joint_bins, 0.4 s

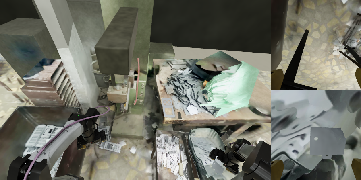R joints -42 104 45 -29 -3 -6, 209 -488 -44, 7 1 -100, -59 -81 -5, 87. L joints -8 78 56 -68 1 -33, 210 278 99, -1 0 -100, 42 -91 0, 94. Camera -50 28 822, 70 5 -72, 8 -100 1

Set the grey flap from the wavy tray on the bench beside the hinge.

123 131 125 134 128 134 236 128 128 128 128 128 128 255
